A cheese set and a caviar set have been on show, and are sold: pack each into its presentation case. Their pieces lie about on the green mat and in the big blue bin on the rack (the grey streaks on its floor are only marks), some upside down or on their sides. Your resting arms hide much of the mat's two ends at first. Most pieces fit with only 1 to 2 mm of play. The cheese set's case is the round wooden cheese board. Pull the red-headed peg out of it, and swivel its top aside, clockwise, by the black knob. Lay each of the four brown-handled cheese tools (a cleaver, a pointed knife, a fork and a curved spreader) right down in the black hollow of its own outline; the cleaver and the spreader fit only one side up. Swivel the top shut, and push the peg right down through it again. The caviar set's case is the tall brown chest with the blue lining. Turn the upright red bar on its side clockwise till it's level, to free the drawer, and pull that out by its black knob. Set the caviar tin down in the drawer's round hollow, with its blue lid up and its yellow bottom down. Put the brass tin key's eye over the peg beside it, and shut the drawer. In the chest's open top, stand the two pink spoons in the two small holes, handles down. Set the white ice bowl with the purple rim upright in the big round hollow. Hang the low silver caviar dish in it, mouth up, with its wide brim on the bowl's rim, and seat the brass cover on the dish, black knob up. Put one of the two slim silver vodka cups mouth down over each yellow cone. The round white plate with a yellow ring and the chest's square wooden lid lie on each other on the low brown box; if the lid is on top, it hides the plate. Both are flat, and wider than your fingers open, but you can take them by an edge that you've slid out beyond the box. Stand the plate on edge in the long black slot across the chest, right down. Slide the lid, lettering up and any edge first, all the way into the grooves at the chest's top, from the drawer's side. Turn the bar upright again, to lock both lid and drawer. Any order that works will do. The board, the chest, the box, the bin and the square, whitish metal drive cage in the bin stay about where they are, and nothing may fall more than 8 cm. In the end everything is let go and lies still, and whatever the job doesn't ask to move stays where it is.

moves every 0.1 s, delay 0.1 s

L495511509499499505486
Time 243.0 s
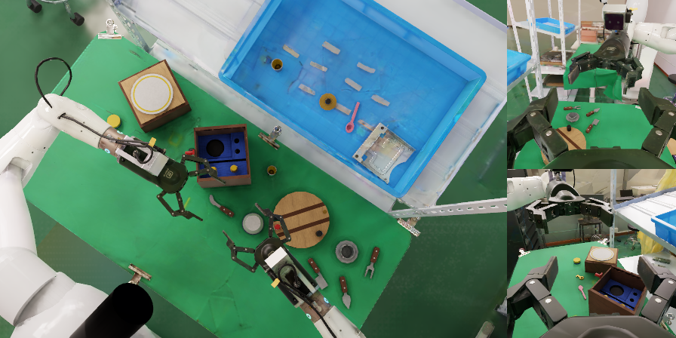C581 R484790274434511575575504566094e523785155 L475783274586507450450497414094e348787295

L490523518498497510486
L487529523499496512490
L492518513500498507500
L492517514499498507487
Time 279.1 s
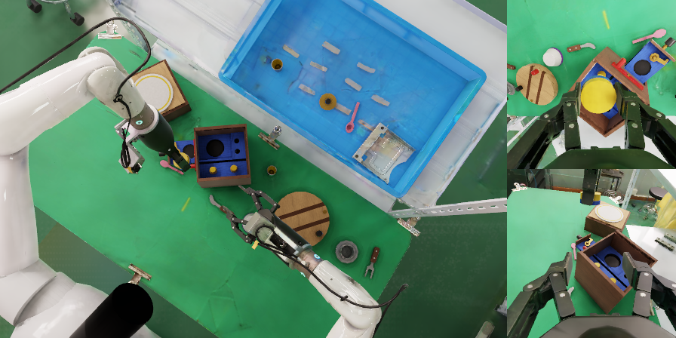C581 R479816287431541560560485579062e531775177 L449820305524595479437532571041e383716304

R489499507503494499500 L520493488497495498490
R491500505503495499500 L516500490497495499490
R493500505502495499500 L516505491497495499490
R492500505502496499500 L514507491497496499490
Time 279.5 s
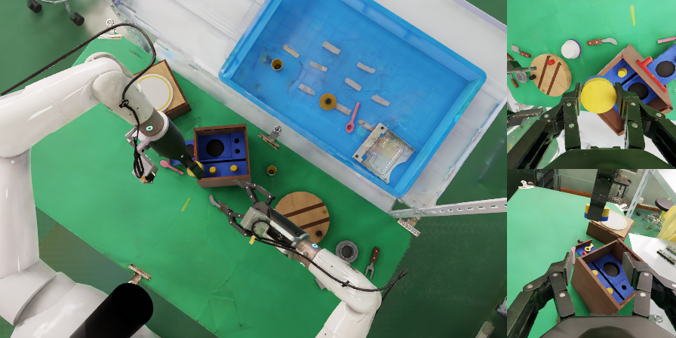C581 R476816290427540556553480582062e530775185 L457818300529593477433537564041e385715303

R493499505502496499500 L512505493497496500490
R495500504502497499500e501493509 L510504494498497500490
R495500503e501493506 L508503496499498500490
R498498504501499500500 L507503496499498500490
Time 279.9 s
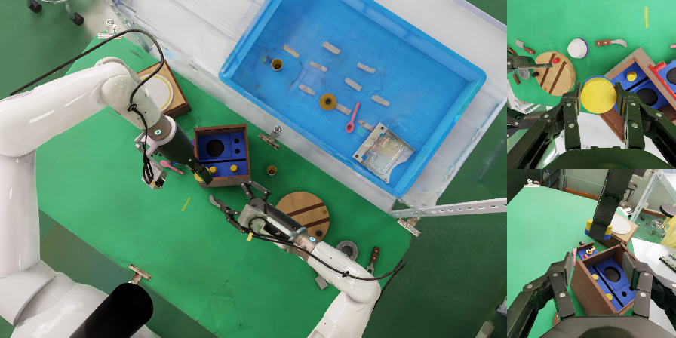C581 R473816292425540554549478584062e530774190 L461821297530592475430539559041e388716304

R499499503501498499500 L507503496498497499490
R496499502 L507503496
R495500502501498499500 L506503497499498500490
R497501501 L505501498
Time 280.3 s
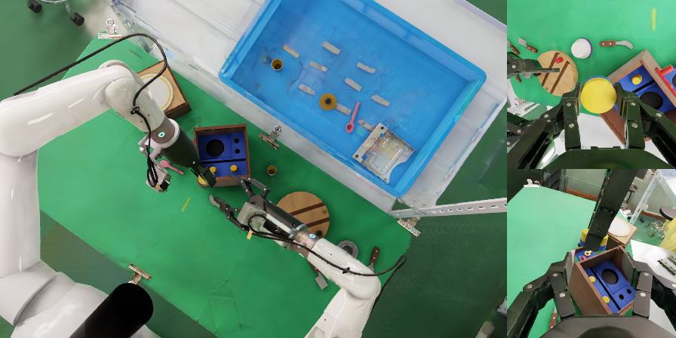C581 R473816293425539553547476585062e530773192 L463822295531591474428541556041e388717304

L503500499
hold
hold
hold
hold
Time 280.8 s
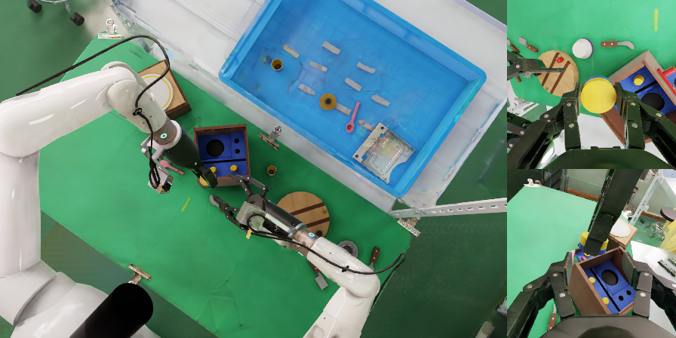C581 R472816293425539553547476585062e529773192 L464822294531591474428541556041e389717304

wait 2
R492503503499500502500
R486505507499501503500
R484506508498501503500
R488505506499501502500
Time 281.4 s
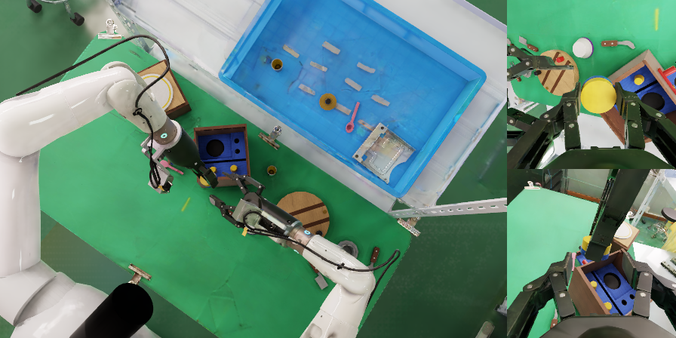C581 R469817295424539552547478585062e529775193 L464822294531591474428541556041e389717304

R491504505
R493504504
R494503505
R494503505
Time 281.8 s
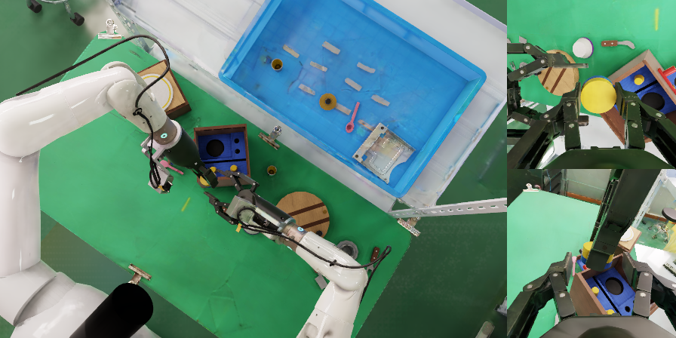C581 R466818297424538553548478585062e528776193 L464822294531591474428541556041e389717304

R493504504
R493504504
R496503502
R499501501499500501467
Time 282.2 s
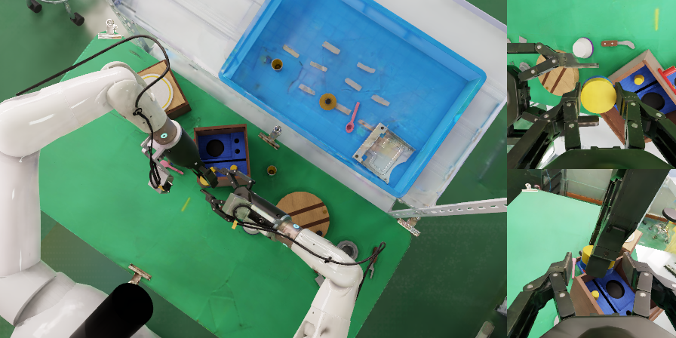C581 R463820298424538553548478585062e527777194 L464822294531591474428541556041e389717304

R500500500499501501467
R499499500500500501477
R499499500500500500486
R498499500500500500486
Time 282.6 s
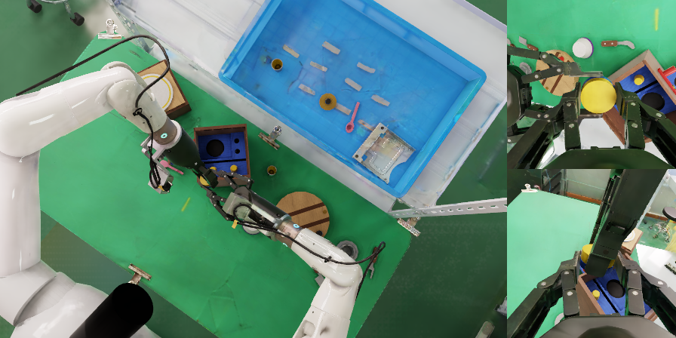C581 R464820298424538553549479585043e527778195 L464822294531591474428541556041e389717304

R499499500500500500486
hold
hold
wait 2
L500500500500500499522
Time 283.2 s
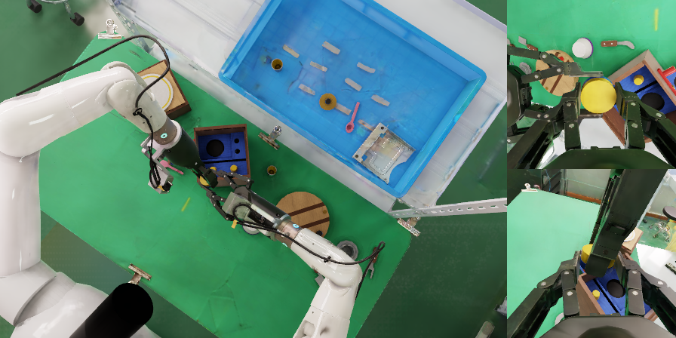C581 R463820298424538553549479585043e527778194 L464822294531591474428541556041e389717304

L500500500500500499522
L499500500500500500517
R501501500 L499500500
hold
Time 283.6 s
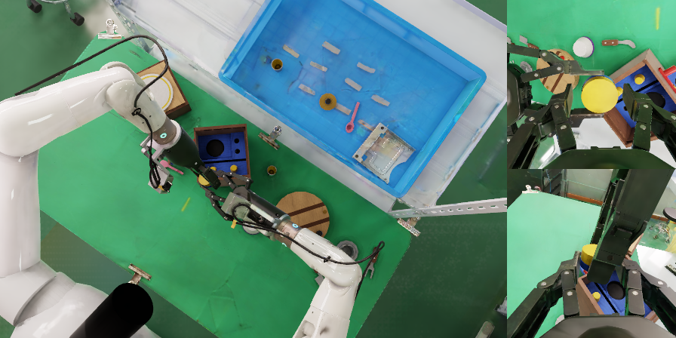C581 R463820298424538553548479585043e527778194 L465822295532591474428541555062e388717304

R502501500
R502501501
R502501501 L497493502
L496487505
L494476509
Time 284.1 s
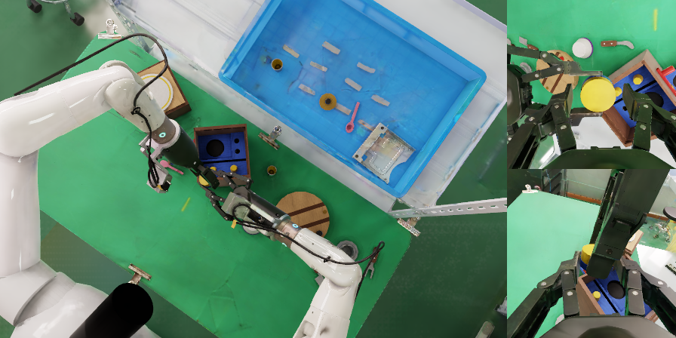C581 R463820298424538553549480585043e527778194 L464820295532591474428541556062e388716304

L490469510
L494479506
L498494501
hold
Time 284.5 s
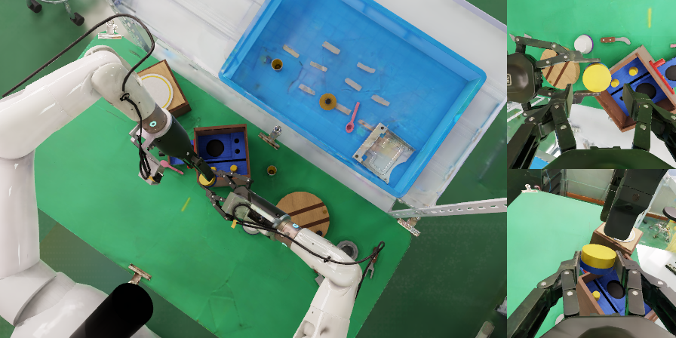C581 R463820298424538553549479585043e527777194 L461812298532591474428541555062e388714303

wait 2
R500500500485508512490
R500500500469516523490
R500499500464518526490 L504491504507503500500
R501498501465518525490 L508482508515506500500
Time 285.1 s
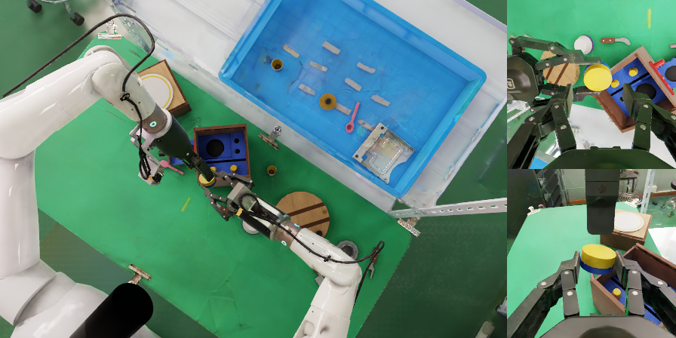C581 R463821298424538553561517577043e527777195 L461811298531592475428540557062e388712301

R502499501465518525490 L512476511519508500500
R502499501465518525490 L510477512519508501500
R501498501465518525490 L510477512519507501500
R501498501465518526490 L510477512519507500500
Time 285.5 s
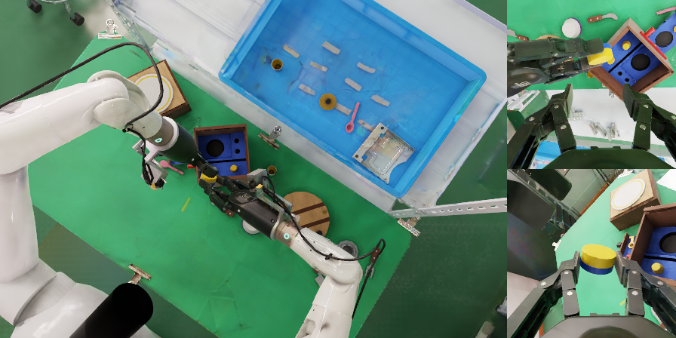C581 R463821298424538553560573534043e528774195 L465802302529596495435524572062e390701293

R502499501465518526490 L510477512519507500500
R500499500464518526490 L510477512519507501500
R498498500464518525490 L506486508511504501500e503495494
R500498501465518525490 L502496503504501500500e500506508
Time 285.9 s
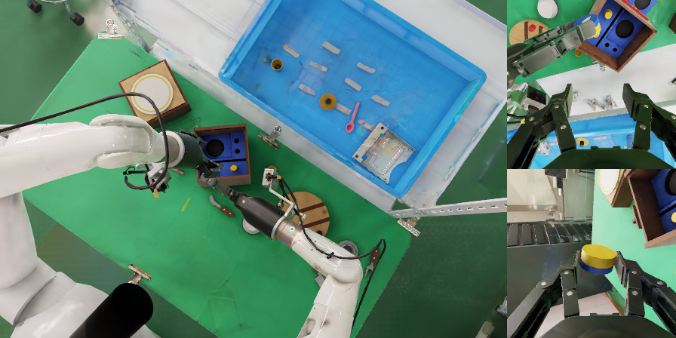C581 R463822298424538553527592474043e529772196 L469793306529594516442504581062e392692284

R502498500465518525490 L498501502
R502499500465518526490
R505489508483515519490
R509482514500514513490
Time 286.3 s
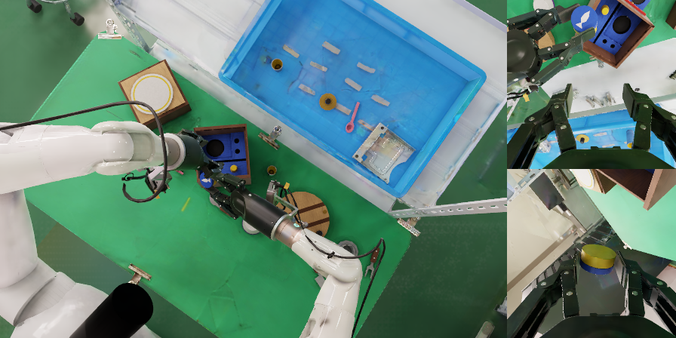C581 R463821298424537554485571431043e529770195 L469793307529594518442502582062e392693285

R512480515505514512490e499522468 Le500507507
R514484513504514512490 Le500507508
R511485512504513511490
R510488510503511510490
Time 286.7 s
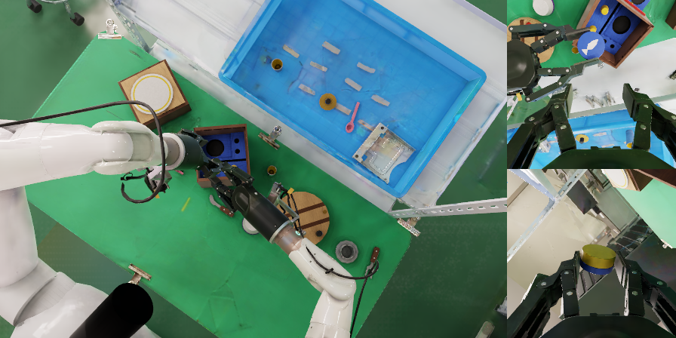C581 R467812305431521570461570440043e529777185 L469793307529594518442502581062e392694287

R509490508502508508490
R505495504501504505490
R503495504501504504490
R503494505501504505490
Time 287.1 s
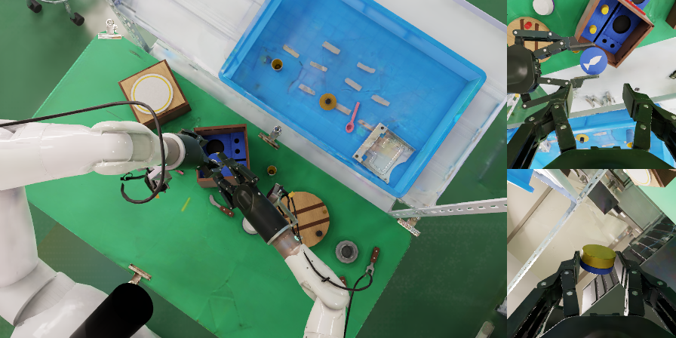C581 R469808308437512576449567447043e528782180 L469793307529594518442502581062e392695287

R503495504501504505490 Le501505505
R504496504501504504490 Le501505505
R503495503501503504490
R504495504501504504490
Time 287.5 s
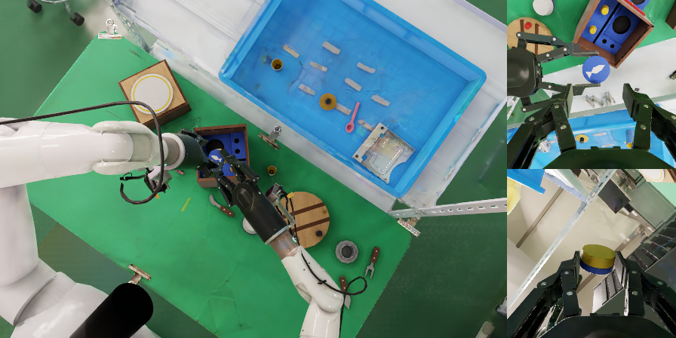C581 R470806310440507580442565451043e527784178 L469793307529594518442502581062e392696288

R503495504501504503490
R501498501
hold
hold
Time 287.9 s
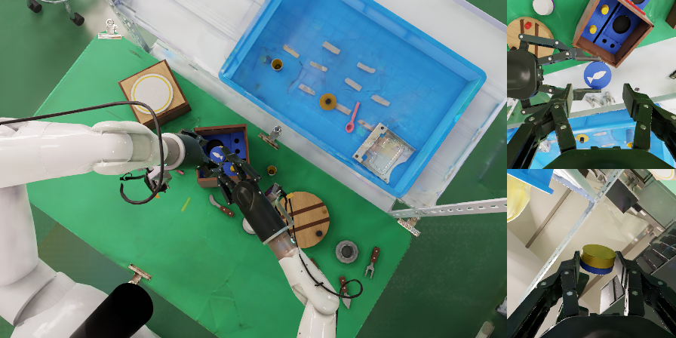C581 R471804311443505582439564454043e526786176 L469793307529594518442502581062e392696288

hold
hold
L502509501
L504516502
L504517503
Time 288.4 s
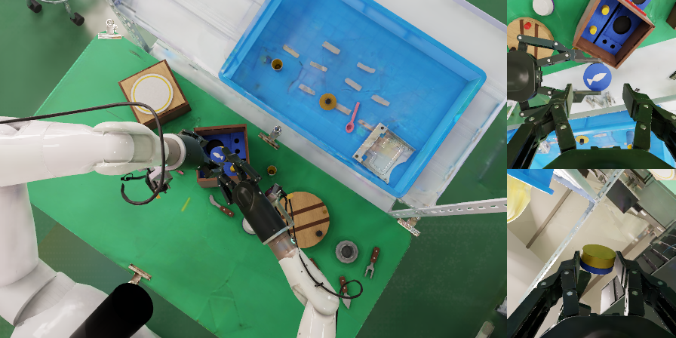C581 R471804311443505582438564454043e526786176 L470795307529594518442502581062e393697289

L503513503
L502510503
L502508502
L502507502
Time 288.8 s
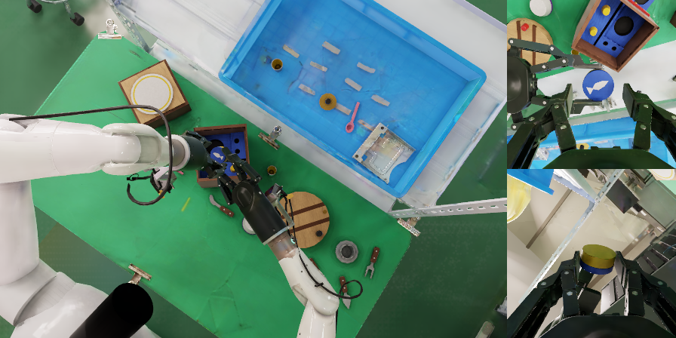C581 R471804311443505582438564454043e526786176 L471800308529594518442502582062e394699291

L502507502e501509507
L502508502e501509508
L502508502
L502504501501500499468
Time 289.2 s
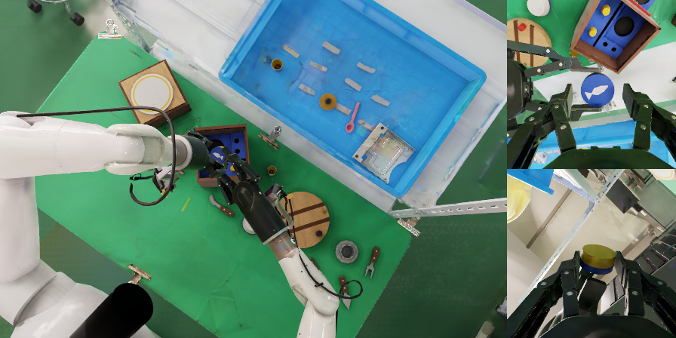C581 R471804311443505582438564454043e526786176 L471803309528594518442502581062e394701293

L502501500501500499468
L501499501500501500477
L501499501500500500489
L500500500500500500489
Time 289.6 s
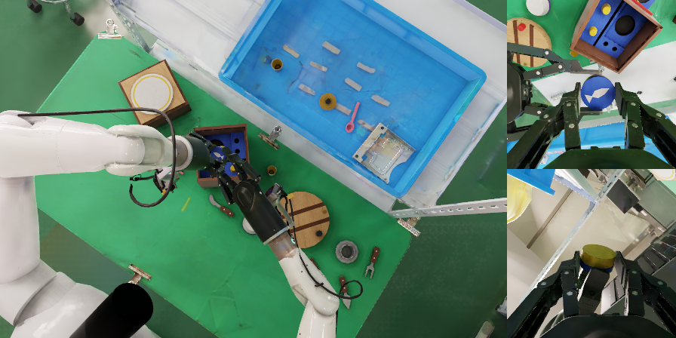C581 R472804311443504582438564454043e526786176 L472804309529594518442502582041e394702293

L500499500500500500489
L501499501
hold
hold
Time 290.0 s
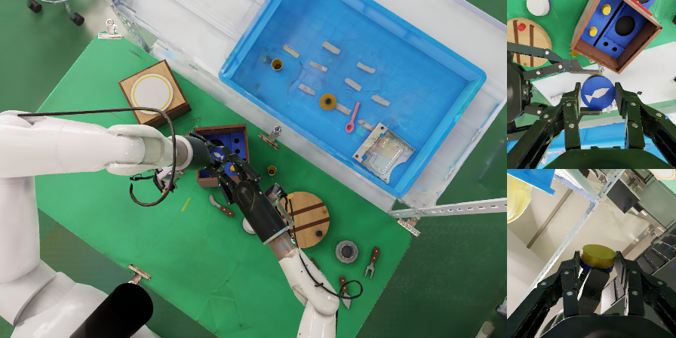C581 R472804311443504582438564454043e526786176 L472804309529594518442502582041e394702293

hold
R500501500500499500519
R499501500500499500519
R499500500500500500515
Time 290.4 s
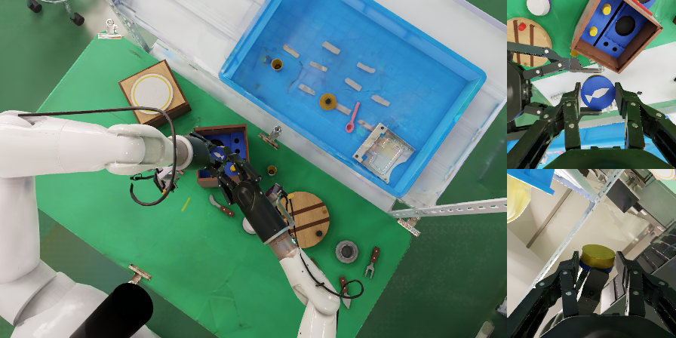C581 R472804311443505582438564454052e526786176 L472804309529594518442502581041e394702293

R500498501
R503500501
R503500501
hold
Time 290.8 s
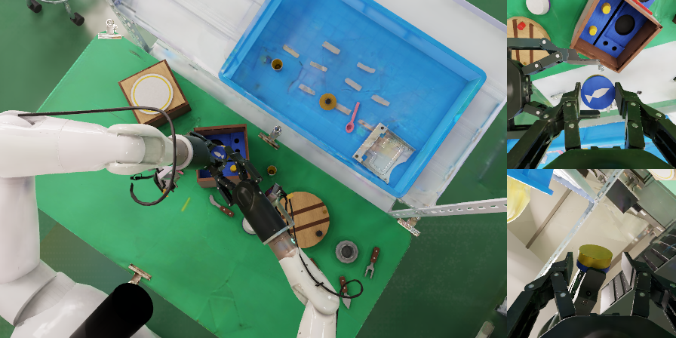C581 R471804311443505582439564454060e526786176 L472803309529594518442502581041e394702293

R504499494
R508499487
R511500486
R510501488
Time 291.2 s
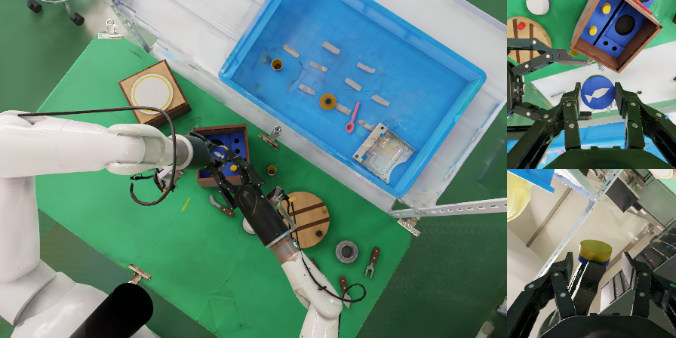C581 R473804308443504582439564454060e526785174 L472803309529594518442502581041e394702293

R508501490
R506501492
R506500493
R505500493
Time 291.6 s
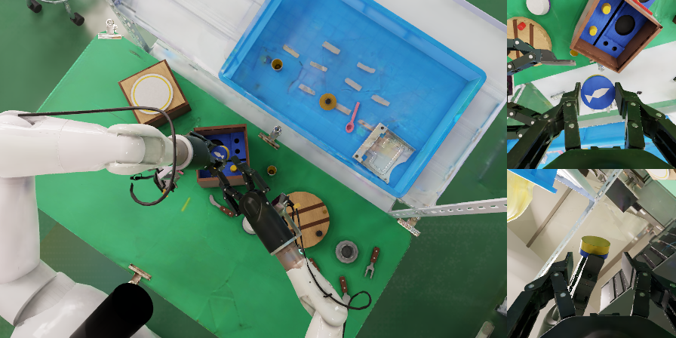C581 R476804304443504582438564454060e527784171 L472804309529594518442502581041e394702293

R505501493
R505501494
R504501496
R502501498
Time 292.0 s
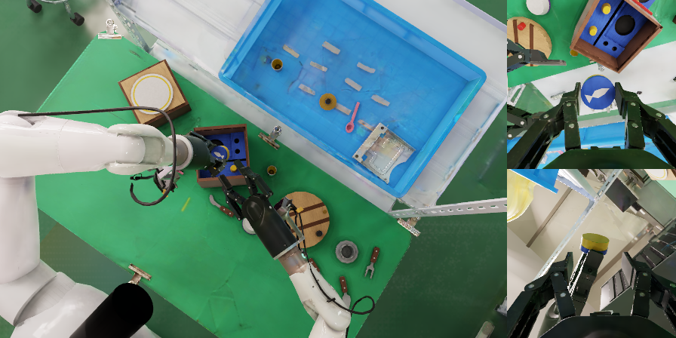C581 R478803302443504582438564454060e527783169 L472804309529594518442502581041e394702293

hold
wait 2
R505505494500498492500
R509509489500496485500
R513510487500495481500 L500500500495482497490
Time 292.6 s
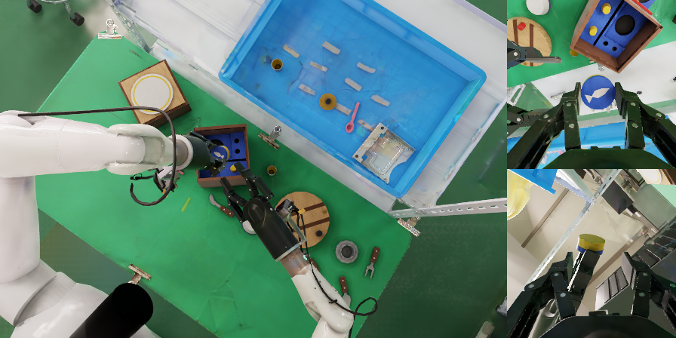C581 R479805300442508581444568453060e528781169 L472804309529594518442502582041e394702293

R513510486500495481500 L500500500490463494490
R513510486500494481500 L501499499488458493490
R513511486500494481500 L501499500488458492490e499500500
R513510487500494481500 L501499501488458492490e499502502
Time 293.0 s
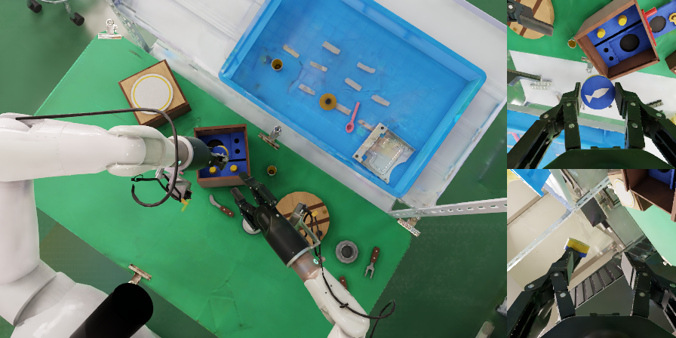C581 R484810294440524576467579449060e531773169 L472804308528594519410518540041e394700291

R513510487500493482500 L499500500488459493490
R512510486500492482500 L499500500488458493490
R513511486499492482500 L501499500488458493490
R513511486499491482500 L491510502489470497490e498509509
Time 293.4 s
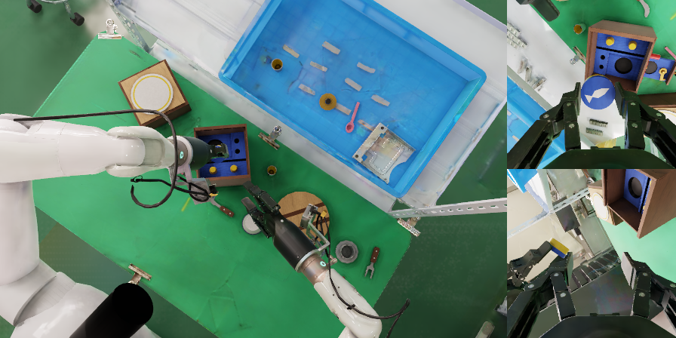C581 R489815288440540570494584447060e533766170 L472804307526595519408530475041e394699291

R513510487499491482500 L481521503490482501490e493519519
R507505493500495490500 L484517503494492502490
R506505492500494490500 L486515503494492501490
R509511487498492486500 L482520503491487501490
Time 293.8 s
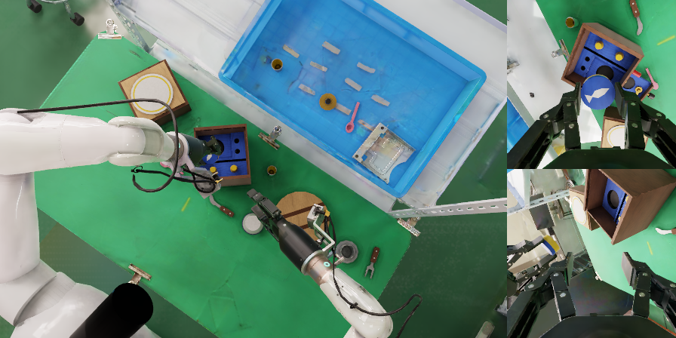C581 R493819284443552563516583446060e535760172 L467810307522597513417525450041e393704295

R513511486498490483500 L475527504490484502490
R512510486498489484500 L476527504490484502490
R512511486497489484500 L476527504490484501490
R512511486497488484500 L477526504491483501490e484522516
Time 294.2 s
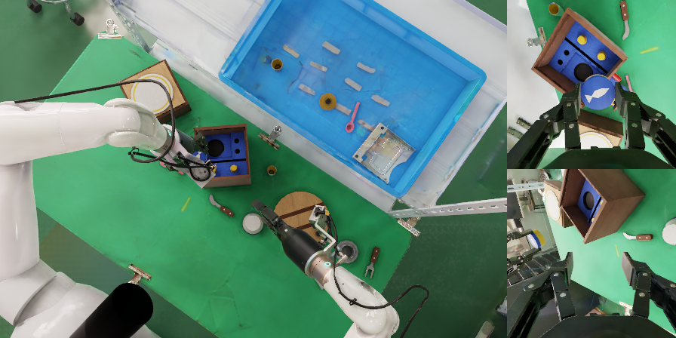C581 R498824277448566554541575448060e535755176 L458820308517598504429515431041e388710300

R512511486497487485500 L476526503491484502490
R513511486496488486500 L477525503491485502490
R512511486496488486500 L477526505492483501490
R512511486496487486500 L478528505492482501490
